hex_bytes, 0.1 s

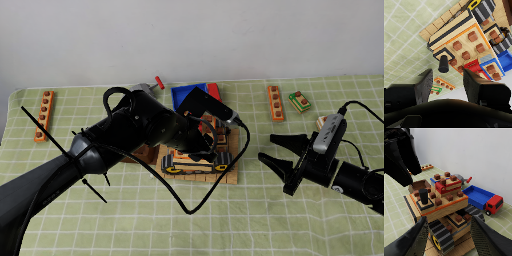R 134 520 277, -81 20 56, 57 0 82, 46. L -16 515 295, 30 90 33, -73 0 68, 43. Camera 711, -4 84 54, 100 5 0

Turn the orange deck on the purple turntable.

8008008008008008008BE81A7DF8007F47E27CB939
